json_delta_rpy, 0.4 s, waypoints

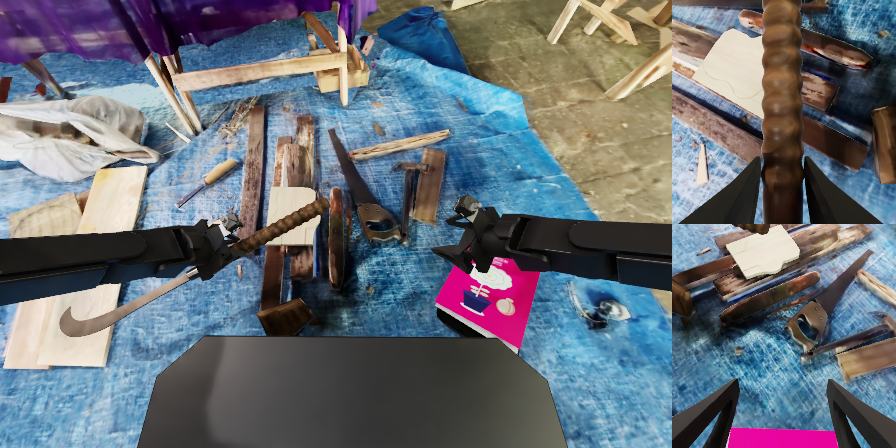R 491 -189 246, 44 57 -70, 85 -52 11, 68. L 492 237 187, 43 -44 -79, -84 -50 -18, 33. Base. Camera 217 23 769, 50 0 -87, 1 -100 0

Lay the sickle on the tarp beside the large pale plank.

{"right": {"position": {"x": -4.4, "y": -24.9, "z": -0.5}, "rotation": {"roll": -0.2, "pitch": 3.7, "yaw": -8.8}, "grip": 0.69}, "left": {"position": {"x": -3.5, "y": 42.9, "z": -19.2}, "rotation": {"roll": -1.3, "pitch": 1.4, "yaw": 9.4}, "grip": 0.00}}
